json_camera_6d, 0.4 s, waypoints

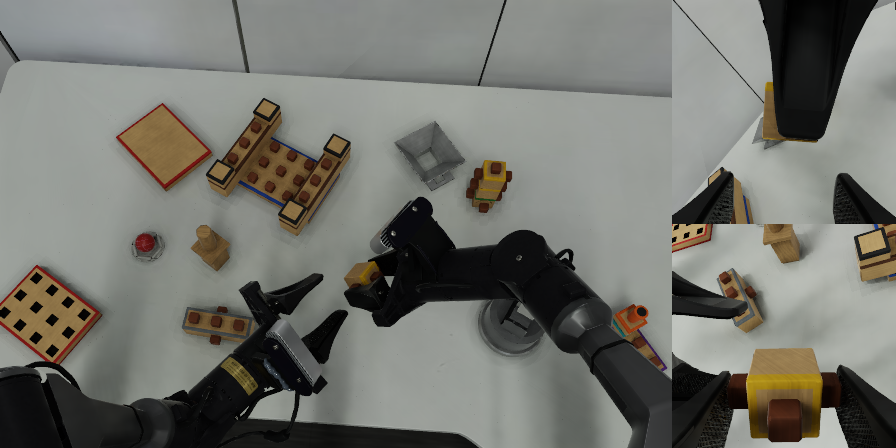R 38 70 814, -71 12 70, 53 -57 63, 54. L -14 93 819, 67 -58 45, 50 81 30, 51. Camera 943, 0 -40 -92
{"right": {"position": [0.038, 0.070, 0.814], "rotation": [-0.472, -0.816, -0.335, 0.529, -0.565, 0.633], "gripper": 0.054}, "left": {"position": [-0.014, 0.093, 0.819], "rotation": [0.542, -0.024, -0.840, 0.502, 0.811, 0.300], "gripper": 0.051}}

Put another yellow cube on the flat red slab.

{"right": {"position": [0.039, 0.070, 0.815], "rotation": [-0.471, -0.816, -0.336, 0.528, -0.566, 0.634], "gripper": 0.012}, "left": {"position": [-0.004, 0.093, 0.811], "rotation": [0.528, 0.015, -0.849, 0.488, 0.813, 0.319], "gripper": 0.051}}
